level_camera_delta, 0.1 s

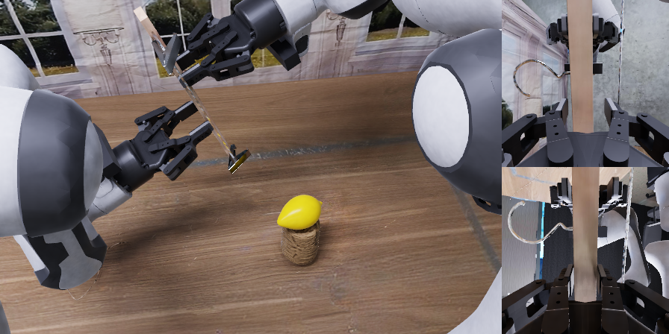R -95 474 583, -83 33 -45, 48 0 -88, 26. L -90 576 580, 82 -35 45, 49 1 -87, 45. Camera 879, 0 77 64, 100 0 0

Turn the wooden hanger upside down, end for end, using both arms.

R500500500500500500474 L507495510498502501500
